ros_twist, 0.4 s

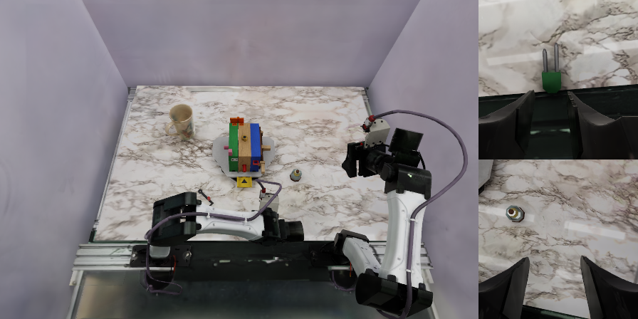R 234 -316 241, 73 17 -67, 23 -97 1, 60. L 62 -36 36, 42 -2 -91, -10 -99 -2, 37. Camera -162 46 951, 50 -1 -87, -1 -100 1

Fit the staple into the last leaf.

right_twist: {linear: {x: 0.000, y: 0.000, z: 0.000}, angular: {x: 0.00, y: 0.00, z: 0.00}}
right_gripper: {position: 0.060}
left_twist: {linear: {x: 0.003, y: 0.000, z: -0.024}, angular: {x: 0.00, y: 0.00, z: 0.00}}
left_gripper: {position: 0.037}
